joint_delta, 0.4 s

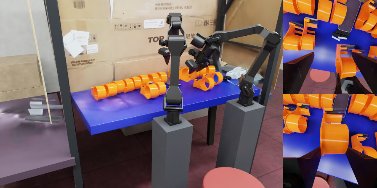R joints 49 71 55 -46 15 30, 229 -37 139, 49 17 -85, 26 -96 -3, 47. L joints -29 107 110 -86 0 -46, 320 49 193, 11 -6 -99, 29 -95 9, 86. Camera -813 751 573, 83 -37 -41, -41 -91 -1

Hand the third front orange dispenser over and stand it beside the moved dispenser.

R476376296584493495485 L500500500500500500501
